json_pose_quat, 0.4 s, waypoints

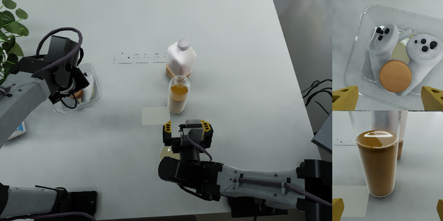R 221 -83 100, 96 -1 -28, -1 -100 2, 93. L 357 295 121, 35 32 -88, 58 -81 -7, 64. Camera 47 5 719, 34 -4 -94, -5 -100 3
{"right": {"position": [0.221, -0.083, 0.100], "rotation": [0.010, 0.801, 0.002, 0.598], "gripper": 0.093}, "left": {"position": [0.357, 0.295, 0.121], "rotation": [0.105, -0.927, -0.286, -0.220], "gripper": 0.064}}

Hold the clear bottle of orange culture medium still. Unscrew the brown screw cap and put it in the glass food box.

{"right": {"rotation": [0.011, 0.801, 0.002, 0.599], "gripper": 0.094}, "left": {"position": [0.327, 0.301, 0.129], "rotation": [0.081, -0.925, -0.285, -0.239]}}
